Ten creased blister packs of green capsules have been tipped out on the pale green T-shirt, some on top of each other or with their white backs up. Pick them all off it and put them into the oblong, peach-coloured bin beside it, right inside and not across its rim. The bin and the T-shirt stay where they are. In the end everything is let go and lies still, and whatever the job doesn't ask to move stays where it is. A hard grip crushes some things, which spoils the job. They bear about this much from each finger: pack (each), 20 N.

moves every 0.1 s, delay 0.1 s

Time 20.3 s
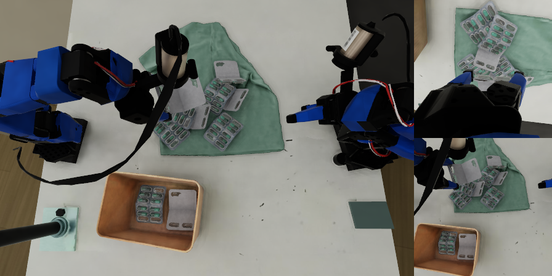C576 R538608289449582525584543532114 L478592283538593501500501400056

L492487462513547498500
L491495461513547501500
L491497461513547503500
L491502461513548503500
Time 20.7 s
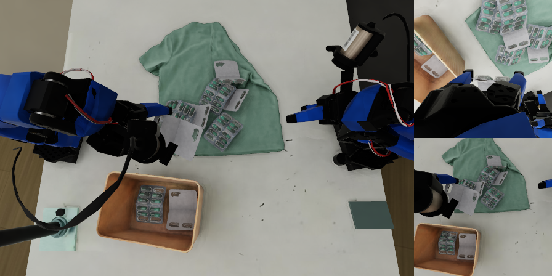C576 R538608289449582525584543532114 L475588268536593492437518425056

L492507461513548503500
L491518461512547504500
L492526461512547503500
L492538469512537509500
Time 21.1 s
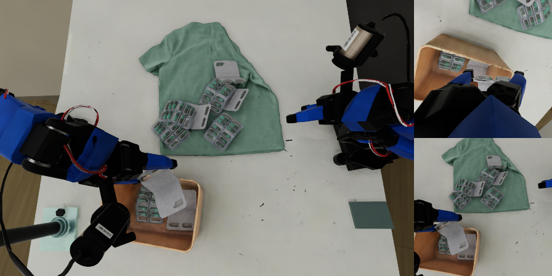C576 R538608289449582525584543532114 L473593252527595486404525486056

L491549477513527516500
L492544488510514513500
L495532494504505507500
L496514498501502502518
